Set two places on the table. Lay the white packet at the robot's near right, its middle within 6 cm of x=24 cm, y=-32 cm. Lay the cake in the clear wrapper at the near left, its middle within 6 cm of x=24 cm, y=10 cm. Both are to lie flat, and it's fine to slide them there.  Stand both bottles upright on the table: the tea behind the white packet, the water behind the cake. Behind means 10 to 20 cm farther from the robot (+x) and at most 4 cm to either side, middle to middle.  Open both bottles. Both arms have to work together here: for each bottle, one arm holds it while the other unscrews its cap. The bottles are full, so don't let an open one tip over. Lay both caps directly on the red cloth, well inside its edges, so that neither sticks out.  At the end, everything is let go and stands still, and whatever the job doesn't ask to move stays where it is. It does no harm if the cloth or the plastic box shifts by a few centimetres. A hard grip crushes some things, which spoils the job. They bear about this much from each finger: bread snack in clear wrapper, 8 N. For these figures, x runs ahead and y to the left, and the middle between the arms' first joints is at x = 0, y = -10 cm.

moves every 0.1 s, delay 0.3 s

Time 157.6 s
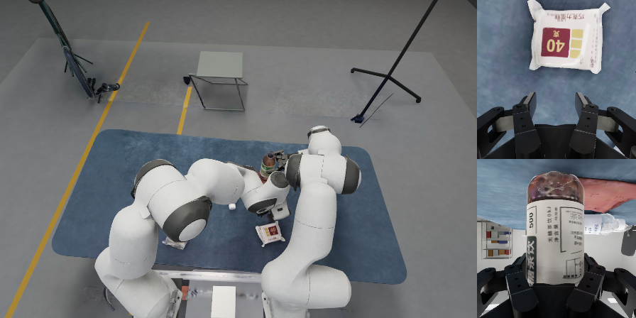C556 R542764420403524492508501400063e568664350 L542774362500600503405501468050e464637315

R501515500 L498489505495502500500
R501515500 L500490504496502500500
R501515500 L501491503496502500500
R501515500 L501491503495502500500
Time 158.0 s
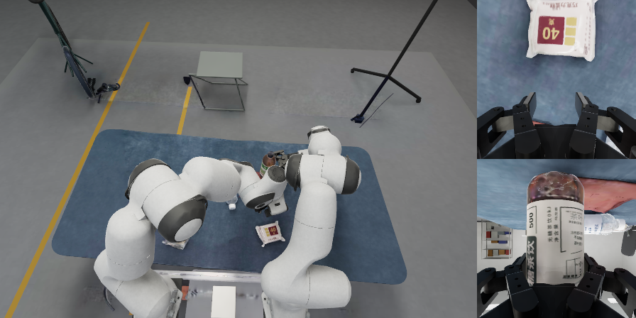C556 R542764420403524492508501400063e568664350 L539770366500600503405501468050e462635314

R501515500 L501491503495502500500
R501515500 L502492503495502500500
R501515500 L503494501495502500500
R501515500 L504496499495502500500
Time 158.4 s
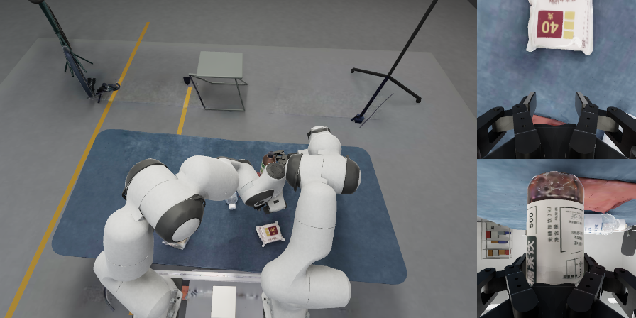C556 R542764420403524492508501400063e568664350 L538768368500600503405501468050e461634314

R501515500 L505497497495502500500
R501515500 L505498497496502500500
R501515500 L505498497496501500500
R501515500 L505498499496501500500
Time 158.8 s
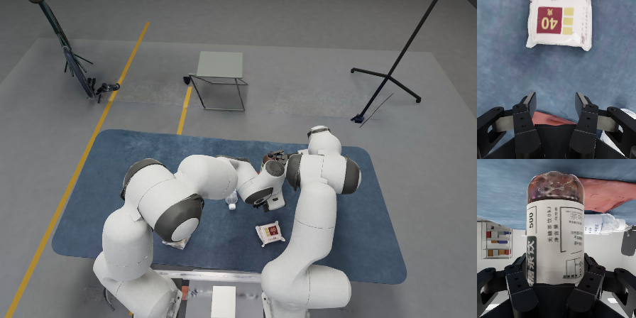C556 R542764420403524492508501400063e568664350 L537767369500600503405501469050e460634314

R501515500 L504499499497501500500
R501515500 L503499499497501500500
R501515500 L503500499497501500500
R501515500 L503500499497501500500
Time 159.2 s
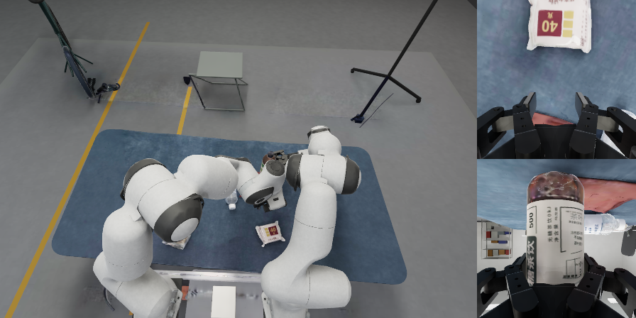C556 R542764421403524492508501400063e568664350 L538767369500600502405501469050e460634314

R501515500 L503500499497501500500
R501515500 L503500499497501500500
R501515500 L503500499497501500500
R501515500 L503500500
R501515500 L503501501
R501515500 L503502501
R501515500 L502503501
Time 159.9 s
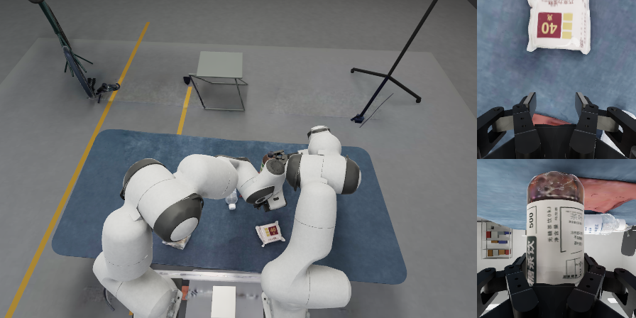C556 R542764421403524492508501400063e568664350 L538766368500600501405500469050e460634314

R501515500 L502503500
R501515500 L502503500
R501515500 L502503500
R501515500 L502503500
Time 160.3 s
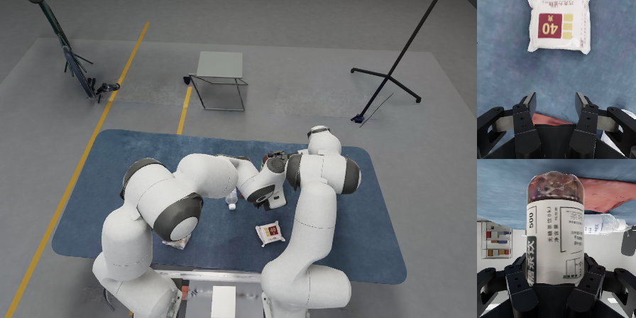C556 R542764421403524492508501400063e568664350 L538766368500600500405500470050e459634314

R501515500 L501503500
R501515500 L501503500
R501515500 L501503500
R501515500 L501502501
R501515500
R501515500
R501515500
R501503500 L496481507500500500524
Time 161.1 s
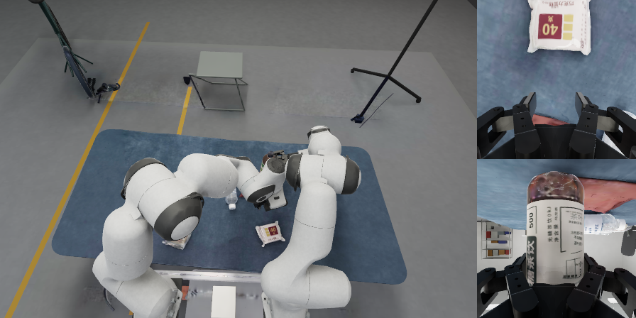C556 R541764421403524492508501400063e568664350 L539767368500600499405500470050e460634315

R501490500 L492461513500500500524
R501478500 L488442518500500500520
R501466499 L485428521501500500511
R502464487 L483423519
R503463473 L483424517
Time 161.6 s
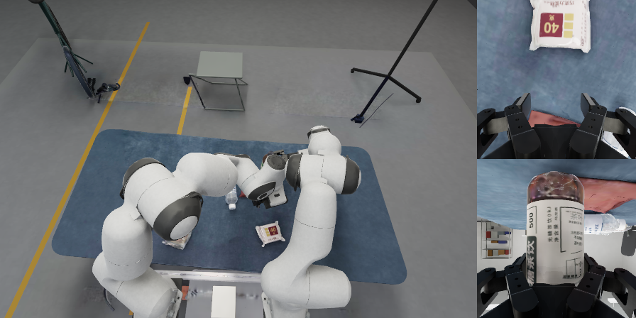C556 R542764421403524492508501400063e568664350 L538763370500600498405499470068e458634314

R504471453497499499490 L484430514
R504479437497499500490 L486436513
R504485427 L492449509
R503487423499499501490 L498460506
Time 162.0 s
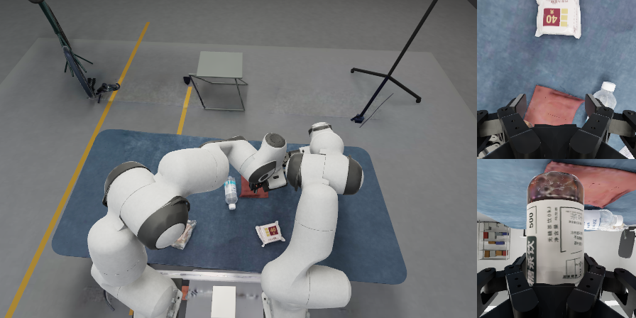C556 R542759419404526491510502401063e568660347 L535741378500600498405500470074e452629308

R503487422 L506476500
R502486423500499500490 L512488496
R501486426500499500490 L516496493
R501486430 L519500492
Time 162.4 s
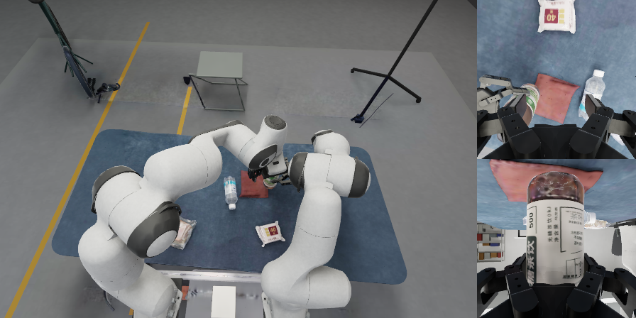C556 R544759404404526488513500401063e568653343 L533727381500600499405500470074e449626304

R499491447501500501490 L521502493
R497496463 L522502494
R496501478 L523502494
R496504486 L522501495501498502500
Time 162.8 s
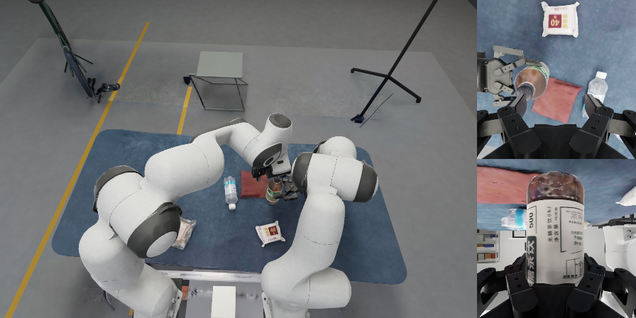C556 R546760383405526485515499401063e568646337 L538724380501600499404501472074e450627304

R496505490 L521502496502498502500
R496507492 L520504497502498502500
R495508493 L515511499503497502500
R495507495 L511518501503497503500
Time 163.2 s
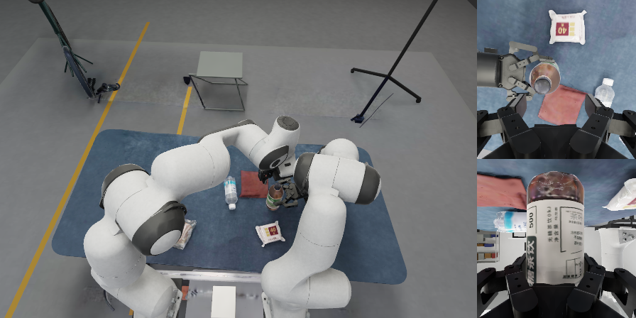C556 R546762377404526486515500401063e569645336 L543724377502600497404501472074e452628306

R496504496 L506526503503498503500
R495504496 L505533504503498502500
R495504497 L504537506504498501500
R495504497 L503540505504498500500
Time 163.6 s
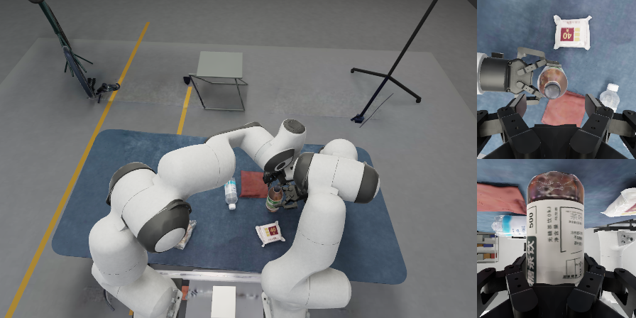C556 R546765376405526485515500401063e569646337 L548727375501600496404500471074e455630308

R495503497 L502529504505498500500
R495503497 L500518503505498501500
R495504497 L500507503505498501500
R495504497 L500501504506498501500
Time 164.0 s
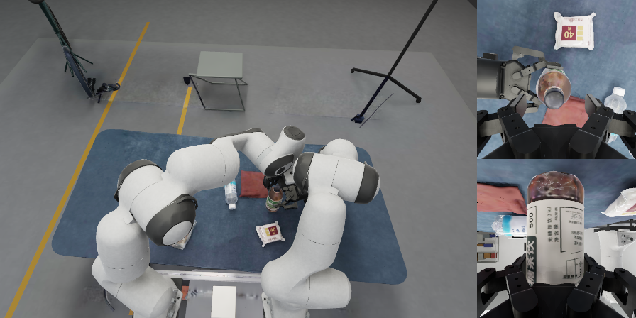C556 R546765376405526485515500401063e569646337 L549737375500600495404499471074e457632312

R495504497 L500499504506498500500
R495504497 L500499504506498500500
R495504497 L500500503505498500500
R495503497 L499500503505498501500
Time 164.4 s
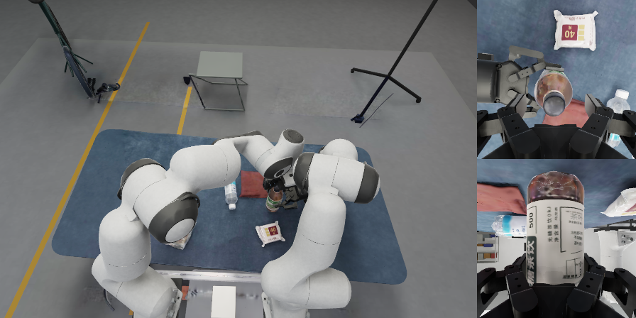C556 R546765376405526485515500401063e569646337 L549740375500600495404498471074e458633313

R496503497 L499500503505498501500
R496503497 L499500503505498501500
R496503497 L499500503505499501500
R496503497 L499500503505499501500
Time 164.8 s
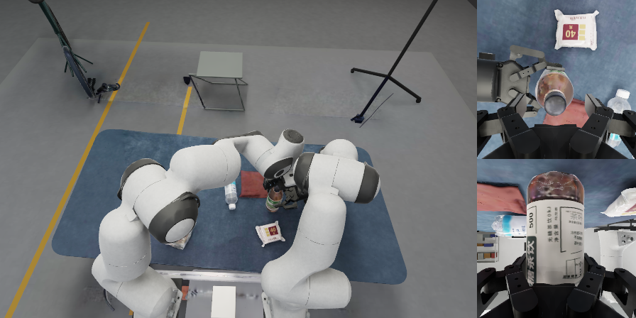C556 R546765376404526485515500401063e569646337 L549740375500600495404499471074e458633313

R496503497 L499500502505499500500
R496503497 L499500502504499500500
R496503497 L498500502504498500500
R496503497 L497500502504499501500
R496503497 L497500502504499501500
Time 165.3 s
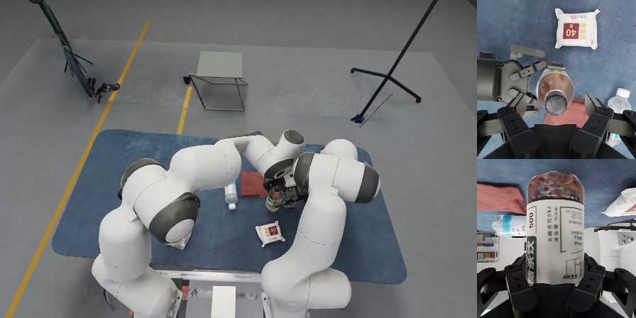C556 R546765376404526486515500401063e569646337 L550740376500600496404499471074e458633313

R496503497 L497500502504499500500
R496503497 L498500501504499500500
R496503497 L498500501504499500500
R496503497 L497501501503499500500
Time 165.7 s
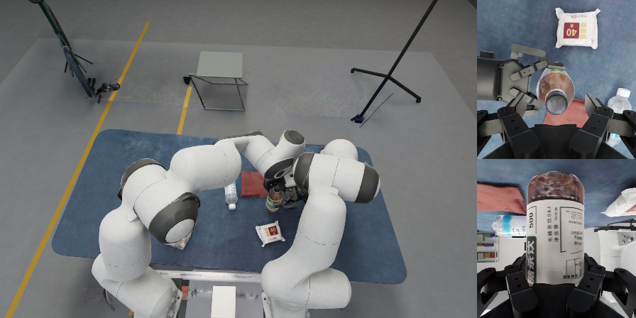C556 R546765376404526486515500401063e569646337 L550740376500600496404499471074e458633313

R496503497 L497501501503499501500
R496503497 L497501501503499501500
R496503497 L497501501503499501500
R496503497 L497501501503499501500
R496503497 L496501502503499501472
R496503497 L496500503503499500472
R496503497 L497500503503499500460
R496503497 L497499502502499500460
R496503497 L498499501502499500460
R496503497 L498499500502499500460
